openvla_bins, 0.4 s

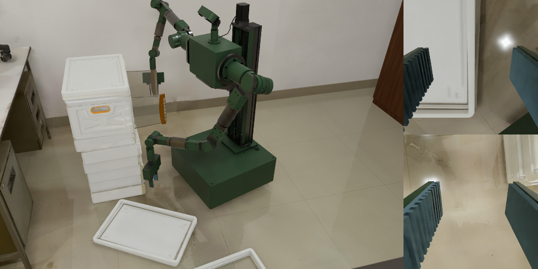R -347 -301 2590, 2 97 24, -99 5 -14, 45. L -283 279 2088, 1 82 57, 29 -54 79, 55. Base. Head -9 49. Camera 1666, 0 -83 -56

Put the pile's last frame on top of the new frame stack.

128 146 141 128 128 128 129 128 146 140 128 128 128 163 128 128 128 128 128
